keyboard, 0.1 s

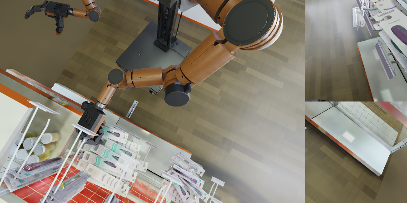R -715 885 693, -32 71 -63, 87 -5 -50, 150, tips -94 -46 167, -185 -207 115, -161 -231 111, -37 -91 43, -19 -109 35. L -274 767 -12, 35 92 -18, -4 -18 -98, 66, tips -94 72 151, -114 140 155, -90 158 152, -37 91 43, -18 109 35. Base. Head 24 29. Camera 1605, 0 98 18, 100 0 0

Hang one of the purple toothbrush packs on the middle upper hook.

L> x1
